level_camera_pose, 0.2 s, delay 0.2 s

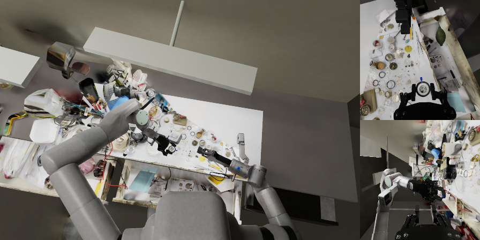R 94 1009 311, -90 -2 43, -1 100 3, 26. L -37 1065 340, 52 82 -24, -43 1 -90, 33. Camera 1190, 0 91 41, 100 0 0
R523752328410498543499600503026 L491766335552582476457501410033

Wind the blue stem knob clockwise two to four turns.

R534753328410499543508598520026 L490781334554582481466500406022
